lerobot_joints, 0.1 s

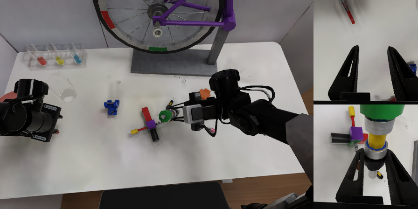R joints 24 102 -57 -1 41 -67, 310 -73 141, 18 82 -54, 90 9 43, 26. L joints -6 101 -66 36 4 -77, 323 312 78, 28 4 -96, 91 -32 25, 41. Camera 87 -3 696, 42 -3 -91, -7 -100 0
{"right_j1.pos": 24.4, "right_j2.pos": 102.3, "right_j3.pos": -57.0, "right_j4.pos": -1.0, "right_j5.pos": 41.4, "right_j6.pos": -67.3, "right_grip.pos": 26, "left_j1.pos": -5.7, "left_j2.pos": 101.3, "left_j3.pos": -65.8, "left_j4.pos": 35.8, "left_j5.pos": 4.5, "left_j6.pos": -76.7, "left_grip.pos": 41}

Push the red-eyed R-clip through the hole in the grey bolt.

{"right_j1.pos": 24.4, "right_j2.pos": 102.3, "right_j3.pos": -57.0, "right_j4.pos": -1.0, "right_j5.pos": 41.4, "right_j6.pos": -67.3, "right_grip.pos": 0, "left_j1.pos": -3.8, "left_j2.pos": 109.0, "left_j3.pos": -74.9, "left_j4.pos": 47.7, "left_j5.pos": 7.9, "left_j6.pos": -88.7, "left_grip.pos": 40}
